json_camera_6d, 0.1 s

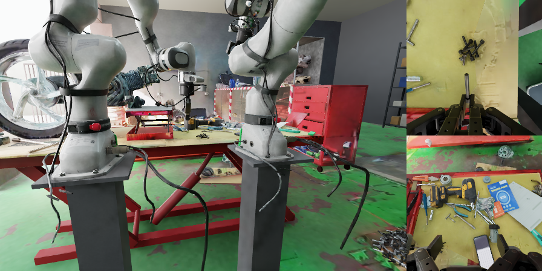R 189 -390 1048, -12 77 63, 98 -3 22, 90. L -83 -91 1005, 0 97 22, 16 22 -96, 10. Camera 233, 0 -98 -22
{"right": {"position": [0.189, -0.390, 1.048], "rotation": [-0.186, -0.638, 0.747, 0.976, -0.031, 0.217], "gripper": 0.090}, "left": {"position": [-0.083, -0.091, 1.005], "rotation": [0.987, -0.031, 0.155, 0.158, 0.220, -0.963], "gripper": 0.010}}

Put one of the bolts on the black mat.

{"right": {"position": [0.189, -0.390, 1.048], "rotation": [-0.186, -0.638, 0.747, 0.976, -0.031, 0.217], "gripper": 0.090}, "left": {"position": [-0.082, -0.095, 1.006], "rotation": [0.987, -0.029, 0.156, 0.158, 0.218, -0.963], "gripper": 0.000}}
